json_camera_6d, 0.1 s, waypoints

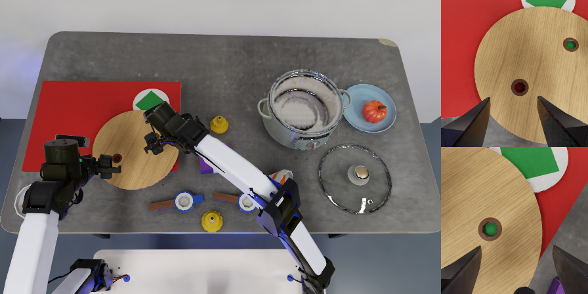R -154 -39 922, -33 -8 94, 83 -51 25, 66. L -317 30 822, 2 -26 97, 100 9 0, 43. Camera 993, 3 -38 -92
{"right": {"position": [-0.154, -0.039, 0.922], "rotation": [-0.455, -0.859, -0.234, 0.825, -0.506, 0.252], "gripper": 0.066}, "left": {"position": [-0.317, 0.030, 0.822], "rotation": [0.083, -0.962, -0.258, 0.996, 0.087, -0.002], "gripper": 0.043}}

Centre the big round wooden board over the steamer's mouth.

{"right": {"position": [-0.152, -0.038, 0.925], "rotation": [-0.461, -0.858, -0.227, 0.828, -0.507, 0.238], "gripper": 0.065}, "left": {"position": [-0.318, 0.030, 0.822], "rotation": [0.080, -0.962, -0.263, 0.997, 0.083, -0.002], "gripper": 0.042}}
